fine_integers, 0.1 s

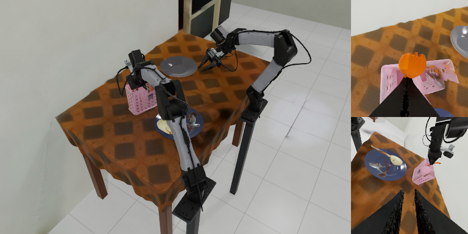R 276 -205 221, 38 80 -47, 85 -10 52, 24. L 524 11 164, 57 -35 -75, -44 -89 8, 1. Camera -258 837 983, 40 -61 -68, -84 -55 0
27607,-20481,22127,-15980,-19118,-14578,2390,52406,1109,16412,26748,-5844,9852,85

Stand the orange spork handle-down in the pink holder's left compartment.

27610,-20490,22100,-15975,-19129,-14559,2395,52712,1069,14524,26969,-5896,9498,0
